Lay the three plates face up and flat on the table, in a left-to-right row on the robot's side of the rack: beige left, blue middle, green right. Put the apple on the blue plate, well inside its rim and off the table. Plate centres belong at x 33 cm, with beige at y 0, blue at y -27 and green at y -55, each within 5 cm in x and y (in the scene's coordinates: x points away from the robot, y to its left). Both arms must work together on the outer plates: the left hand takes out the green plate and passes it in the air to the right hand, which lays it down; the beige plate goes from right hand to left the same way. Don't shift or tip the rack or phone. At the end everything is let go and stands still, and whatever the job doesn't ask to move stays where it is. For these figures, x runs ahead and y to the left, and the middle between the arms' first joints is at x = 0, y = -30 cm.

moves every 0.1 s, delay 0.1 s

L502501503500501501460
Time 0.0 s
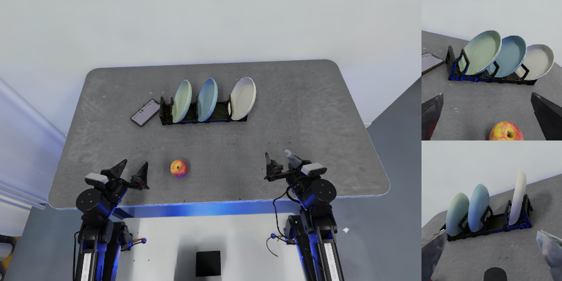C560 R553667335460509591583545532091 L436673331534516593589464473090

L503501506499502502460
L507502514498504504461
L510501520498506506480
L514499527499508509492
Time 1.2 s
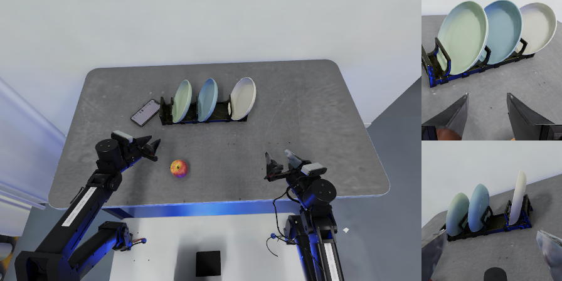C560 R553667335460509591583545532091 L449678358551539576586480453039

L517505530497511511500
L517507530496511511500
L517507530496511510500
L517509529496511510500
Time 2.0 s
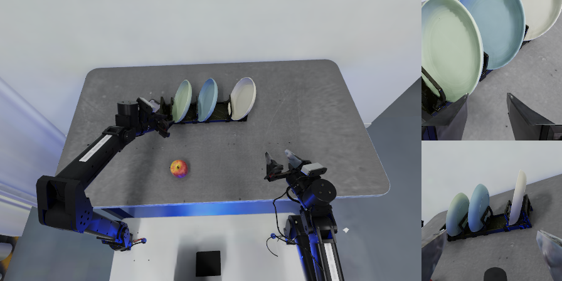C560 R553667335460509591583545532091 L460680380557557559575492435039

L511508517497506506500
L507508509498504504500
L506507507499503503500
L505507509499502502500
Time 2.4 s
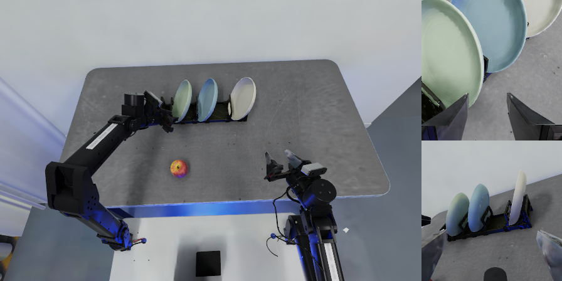C560 R553667335460509591583545532091 L463682385557562554572494431039

L506507509499502502500
L505507507499502502500
L505506507499501503500
L503506505
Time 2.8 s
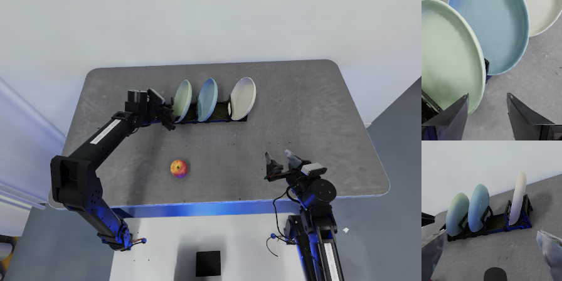C560 R553667335460509591583545532091 L465683388558563552570494429039

L504506504
L504507504
L504507505
L502504504
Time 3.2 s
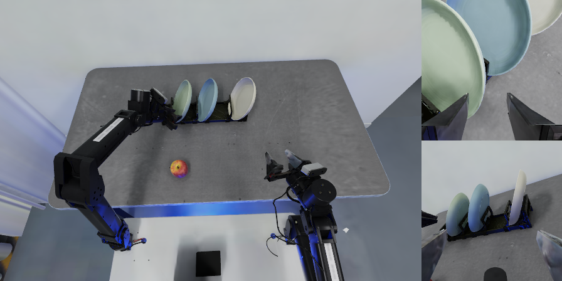C560 R553667335460509591583545532091 L466685388557564551570495429039

L501502503
L500502503
L500502503
L500502503
L500502502
hold
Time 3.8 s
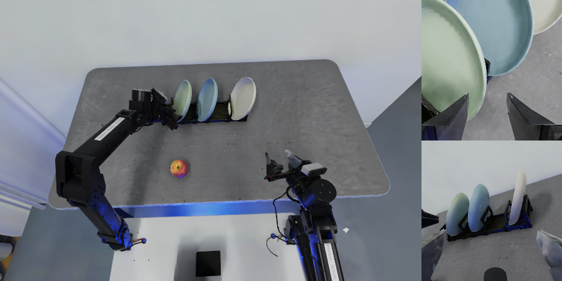C560 R553667335460509591583545532091 L466686389557564551570495429039

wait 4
L502501502
L504502503
L508506507
L511509510
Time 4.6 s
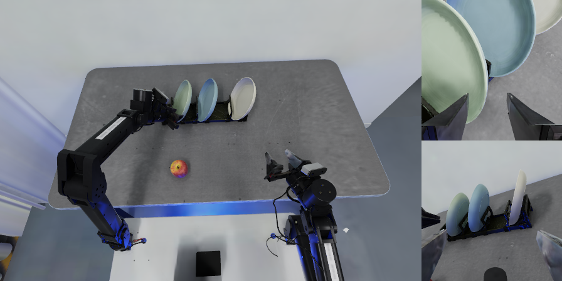C560 R553667335460509591583545532091 L467686390556564552570496429039

L512512511500500499500
L513511511
L510507509
L507504506
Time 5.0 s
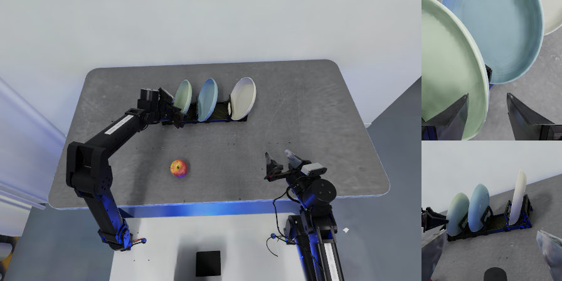C560 R553667335460509591583545532091 L471691394557564551570495428039

L503502503500500499462
L501501501500500499462
L500500500499500499476
L501500499499500500495
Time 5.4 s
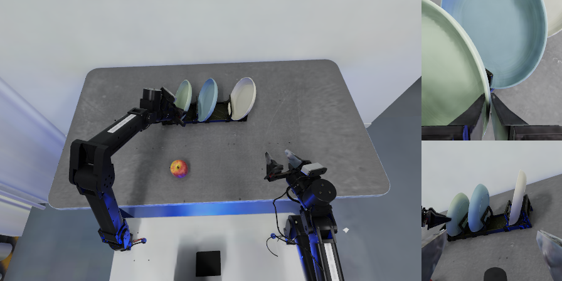C560 R553667335460509591583545532091 L472691396557564552570495428005

hold
hold
hold
R499500501499500500460
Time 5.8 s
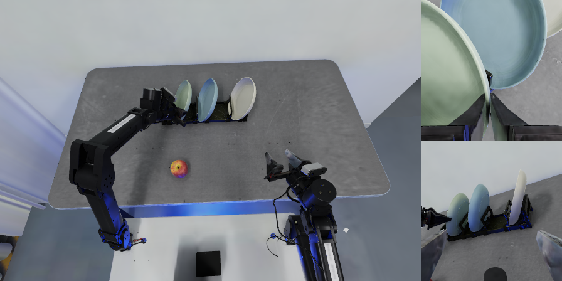C560 R553667335460509591583545532091 L472691396557564551570495428005

R498500501497499499460
R496500503494499498461 L501498500
R493501504491498498481 L502495500
R491501506489498497492 L504487498
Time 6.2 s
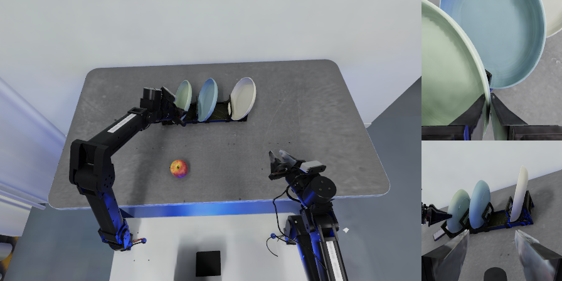C560 R551667335459514590583546531043 L473691396557564551570494429005

R491502507487498496500 L507480497
R491502507486498496500 L509471491
R491503507486498496500 L510468487
R490503506486497496500 L510469482
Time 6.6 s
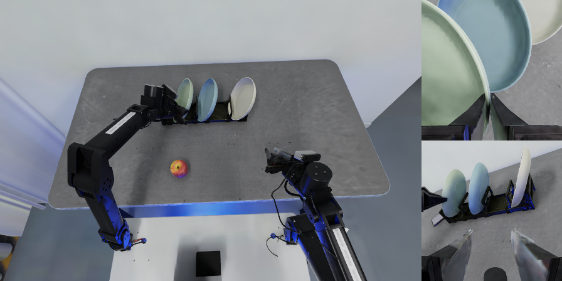C560 R548667337457530585584546527039 L475685393557565550570494429005

R490502506486497496500 L510470479
R490502506486497496500 L511476476503501502497
R490502506486498496500 L511482475504502504497
R490503506485498496500 L511494472506504509497
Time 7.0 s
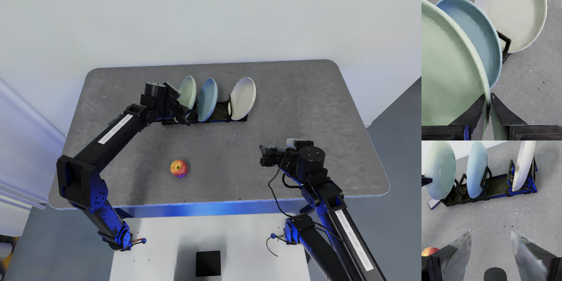C560 R544667340455547576586546522039 L480675385556565551570496428005

R491503506485498496500 L510502470507505512497
R491503505485497496500 L510507469510506515497
R490503505486497496500 L510509470511506516497
R489503505486497496500 L511509470512507516497
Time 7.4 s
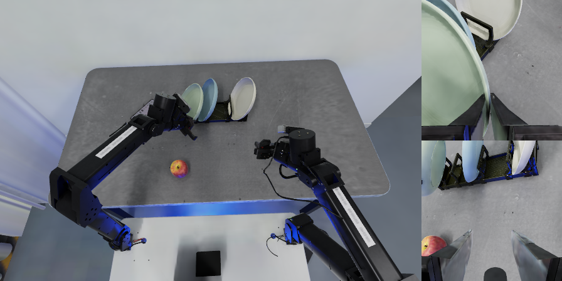C560 R540666342456562565588544517039 L484676372549570552564511424005

R489503504485497496500 L511508472512507516497
R490502504485497496500 L511507472513506516497
R490503504485497496500 L510507472513506516497
R489503504485497496500 L510507472512506516497
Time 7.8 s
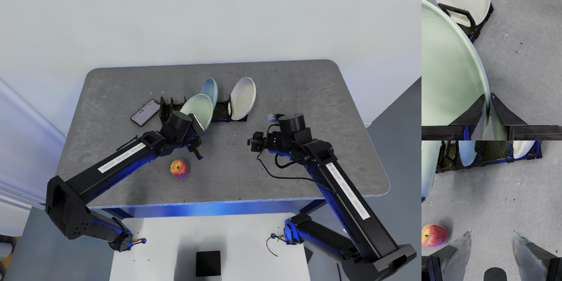C560 R536666344458575552590541513039 L489681360539573556552533421005

R489503503485497496500 L510507473512506516497
R489503503485497497500 L510507472512506516497
R490503503485497497500 L509508471511505516497
R490505502487498497500 L508507473511505515497
